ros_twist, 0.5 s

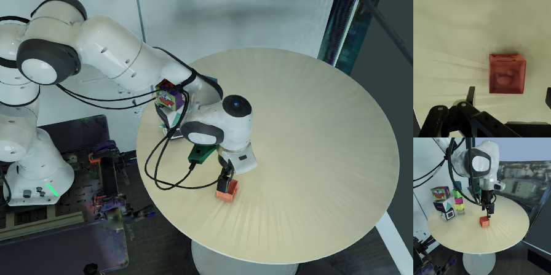R 545 -188 97, -2 -1 -100, 59 81 -2, 88. Camera 324 -791 1216, 14 56 -81, 97 -24 0

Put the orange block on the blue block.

twist: {linear: {x: 0.000, y: -0.001, z: -0.010}, angular: {x: 0.00, y: 0.00, z: 0.00}}
gripper: {position: 0.088}
